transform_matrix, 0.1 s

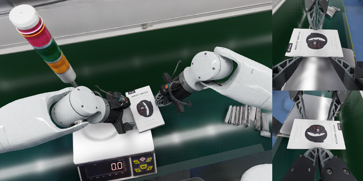R 325 -121 145, 0 53 -85, 99 11 7, 0. L 308 -8 138, 8 -56 -82, -99 -13 -1, 79. Camera 106 11 782, 41 -8 -91, -20 -98 0
right matrix: -0.130 0.991 -0.001 0.325 0.840 0.111 0.531 -0.121 0.527 0.069 -0.847 0.145; gripper: 0.000
left matrix: 0.099 -0.992 0.083 0.308 -0.817 -0.129 -0.562 -0.008 0.568 -0.012 -0.823 0.138; gripper: 0.079

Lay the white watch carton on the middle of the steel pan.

right matrix: -0.106 0.994 -0.006 0.315 0.832 0.093 0.547 -0.102 0.545 0.053 -0.837 0.146
left matrix: 0.066 -0.995 0.070 0.304 -0.811 -0.095 -0.578 0.002 0.582 -0.019 -0.813 0.142
